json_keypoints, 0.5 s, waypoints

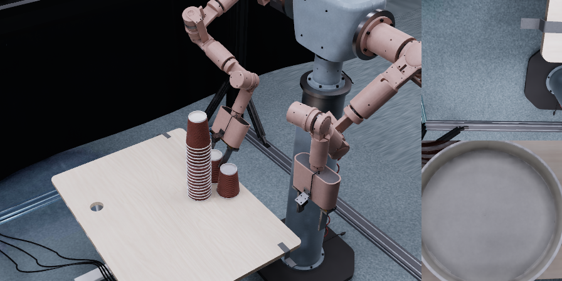R 402 -111 90, 47 1 -88, 1 -100 0, 82. L 424 432 255, 0 2 -100, 4 -100 -2, 82. Camera 1288 1254 1414, -43 -67 -61, -84 54 0
{"right": {"points": [345.8, -111.7, 196.5, 401.4, -60.0, 90.5, 402.1, -162.0, 90.2]}, "left": {"points": [424.2, 429.1, 374.7, 425.7, 381.1, 253.5, 422.0, 483.0, 256.1]}}

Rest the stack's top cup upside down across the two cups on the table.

{"right": {"points": [366.9, -99.3, 380.4, 416.1, -41.5, 274.6, 428.8, -141.9, 274.0]}, "left": {"points": [424.3, 429.0, 374.7, 425.8, 381.1, 253.5, 422.1, 483.0, 256.0]}}
